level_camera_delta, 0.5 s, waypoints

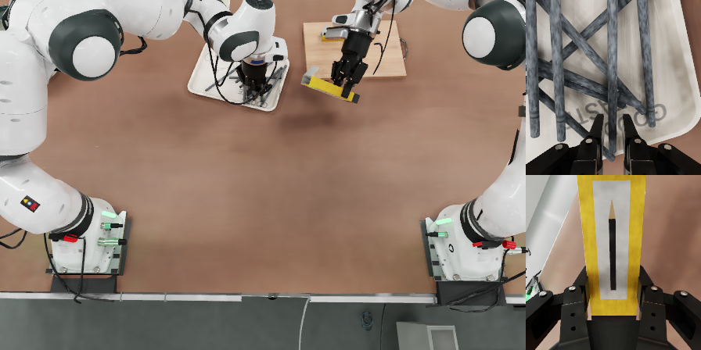R 219 914 601, -30 48 -82, -43 70 57, 45. L -44 1000 656, -8 99 -10, 77 0 -64, 20. Camera 1028, -1 94 35, 100 1 0

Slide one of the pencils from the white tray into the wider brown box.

R500500500500500500460 L500500500500500500480
